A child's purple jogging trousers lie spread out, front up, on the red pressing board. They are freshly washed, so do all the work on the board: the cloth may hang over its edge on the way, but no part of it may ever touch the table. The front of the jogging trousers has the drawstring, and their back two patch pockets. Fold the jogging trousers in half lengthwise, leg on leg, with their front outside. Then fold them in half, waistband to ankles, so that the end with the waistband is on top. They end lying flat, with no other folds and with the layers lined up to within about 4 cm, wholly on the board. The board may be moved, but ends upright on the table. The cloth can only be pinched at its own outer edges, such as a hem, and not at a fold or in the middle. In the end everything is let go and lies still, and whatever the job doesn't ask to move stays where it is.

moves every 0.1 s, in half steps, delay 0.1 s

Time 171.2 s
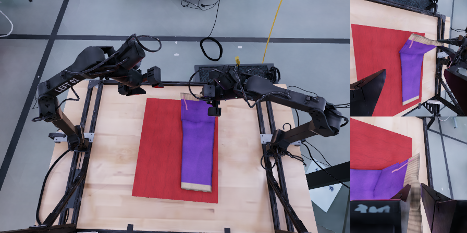C566 R522692355441573533503461592012 L477670351556582513583444497079

R493432405521500502490
R493434402522500500490
R492434401523500501490
R493438402523502501490
R496462442513502501490
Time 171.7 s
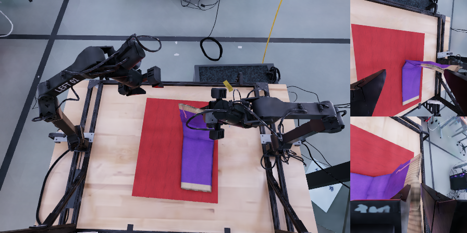C566 R520676330440565547502442582012 L477670351556582513583444497079

R499486481
hold
hold
hold
hold
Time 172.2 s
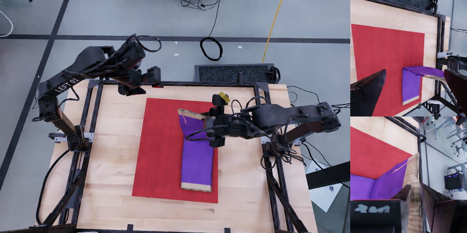C566 R520675328441564549503441581012 L477670351556582513583444497079

hold
hold
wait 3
R499502488
R498506480504500499490
R498508472
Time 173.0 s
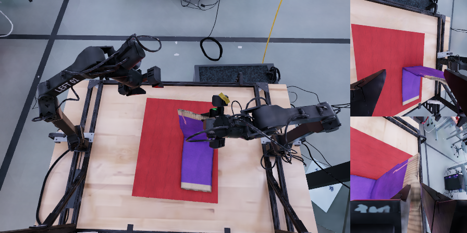C566 R520675325440564549502440580012 L477670351556582513583444497079

R498510472504500499490
R497510471504500499490
R498510472504500499490
R498508472504500499490
R497504482
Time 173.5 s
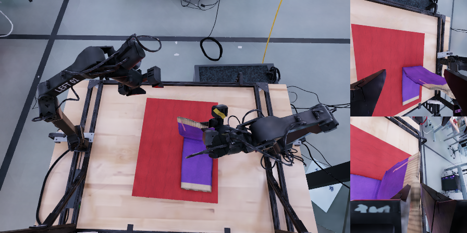C566 R519677318441562552502437577012 L477670351556582513583444497079

R499506484503500501490
R500508478504500499490
R498512472
R498512472504502499490
R497510475
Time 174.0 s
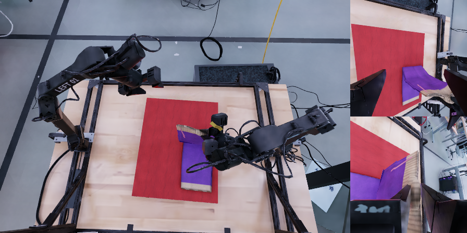C566 R519679313441560554502434575012 L477670351556582513583444497079

R498510472506500501490
R498510472
R499508484
R499508484503500501490
R498510480
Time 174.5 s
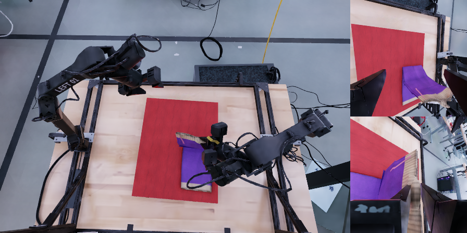C566 R518682306440558556502431573012 L477670351556582513583444497079

R498514472504500499490
R497514475
R497514475504500499490
R498514472
R497514475503500501490
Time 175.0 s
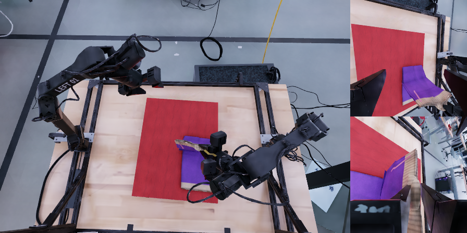C566 R518685300441556558501429571012 L477670351556582513583444497079

R499508484
R499508484503500501490
R499514481
R498518477503500501490
R497518475503502501490
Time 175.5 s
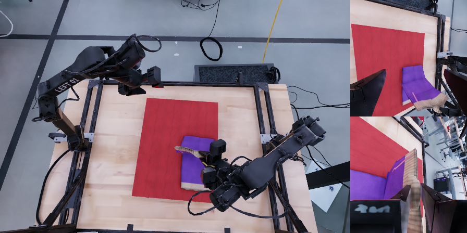C566 R518689295440555558501428569012 L477670351556582513583444497079

R498516477
R498516477503500501490
R498516477
R497512485
R498512487502500499490
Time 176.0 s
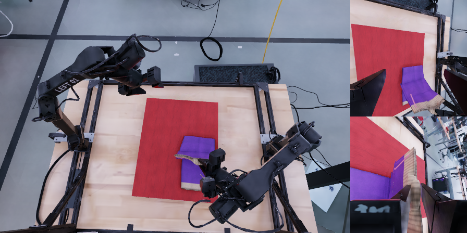C566 R517693290440554560502426568012 L477670351556582513583444497079

R497518485
R498524480504500499490
R499522481
R499522481
R497522482503500501490
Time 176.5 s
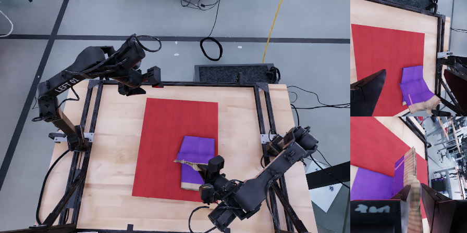C566 R517698286441552561501425566012 L477670351556582513583444497079

R497524482
R499514488
R500516490
R498522487502500499490
R498526487
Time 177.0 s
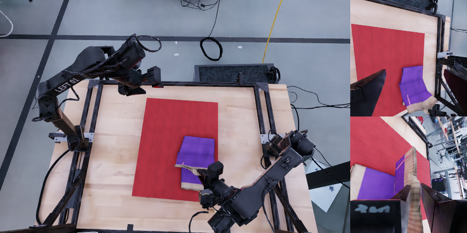C566 R517703282441551562501423564012 L477670351556582513583444497079

R500526486
R499524484
R499528484503500501490
R499526484
R499516491
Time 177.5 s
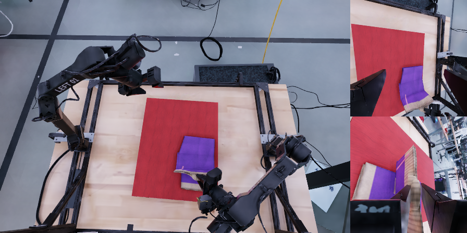C566 R517709279441550563501422563012 L477670351556582513583444497079

R498514494
R500518493
R499522491
R500522493
R500518493
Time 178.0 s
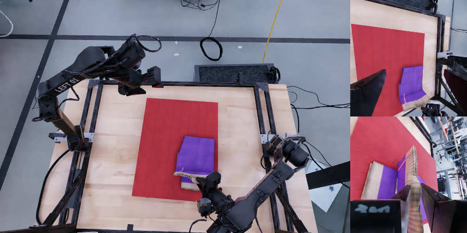C566 R517714277441550563501422563012 L477670351556582513583444497079

R500516493
R500514493
R499514496
R499512496
R499510496
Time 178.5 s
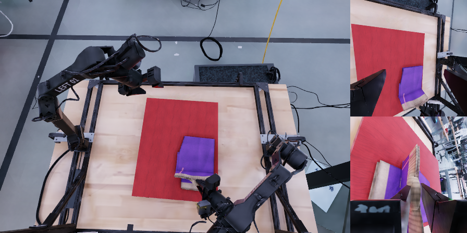C566 R517717276440550563501422563012 L477670351556582513583444497079

R501510497
R501510497
R499510498
R501512497
R501512497
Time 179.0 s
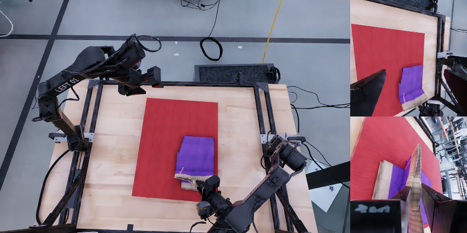C566 R517719275440550563501422563012 L477670351556582513583444497079

R499510496
R499512496
R501512497
R501514497
R501512497
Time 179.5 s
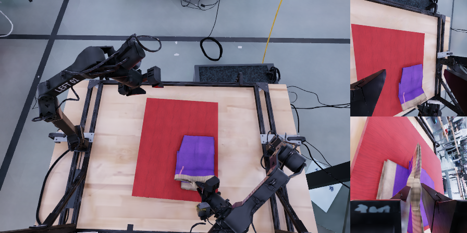C566 R517721274440549563501422563012 L477670351556582513583444497079

R500508500
R500504500
hold
hold
hold
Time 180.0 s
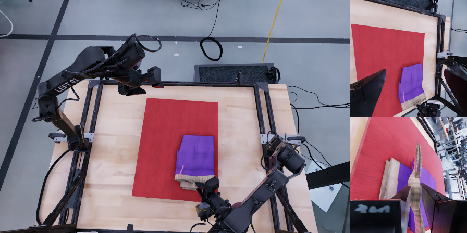C566 R517722274440550563501422563012 L477670351556582513583444497079

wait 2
R501500497
R499500491
R499498491
R500498493
R500498490
R500500493
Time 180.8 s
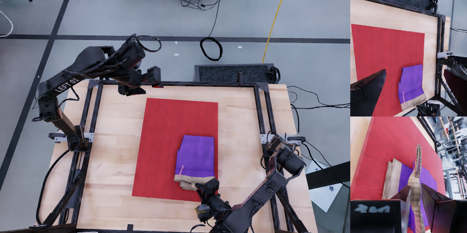C566 R516722272441550563501422563012 L477670351556582513583444497079

R499500496
hold
hold
hold
hold
R500496500500500500518
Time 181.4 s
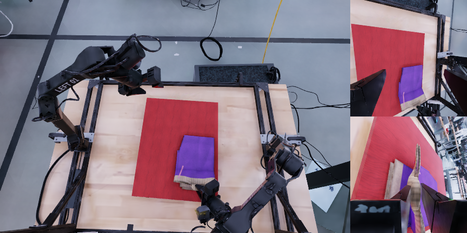C566 R516722272440550563501422563012 L477670351556582513583444497079

R500494500500500500518
R514472495486500500540
R528452491470500502535
R542432500461500503540
R549424515462500502525
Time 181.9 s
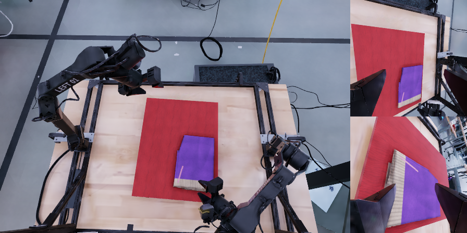C566 R521714271440559554502434575067 L477670351556582513583444497079

R554418528465500502512
R557416536470502502500
R557418541472502502500
R558418545474500501500
R534450528486498500500
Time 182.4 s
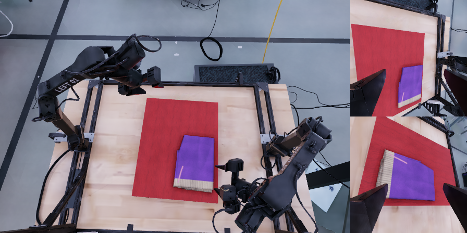C566 R535692279440571537504457590078 L477670351556582513583444497079

R511484509
hold
hold
hold
hold
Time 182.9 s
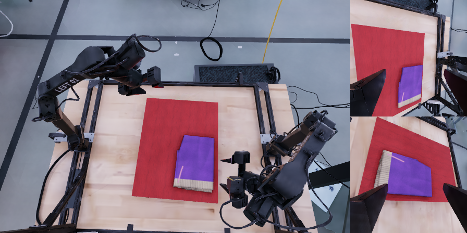C566 R536690281440572535504459591078 L477670351556582513583444497079

hold
hold
hold
hold
hold
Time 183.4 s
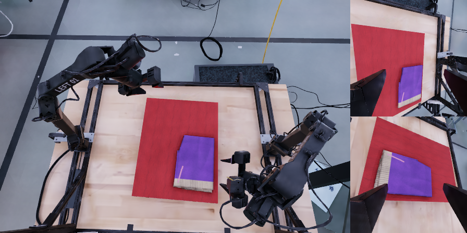C566 R536690281440572535504459591079 L477670351556582513583444497079

hold
hold
hold
hold
hold
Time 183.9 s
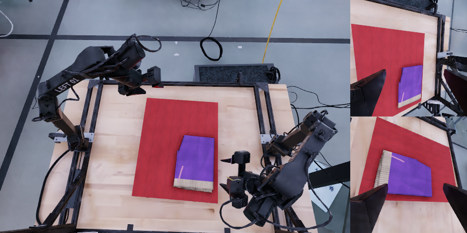C566 R536690281440572535504459591079 L477670351556582513583444497079

done
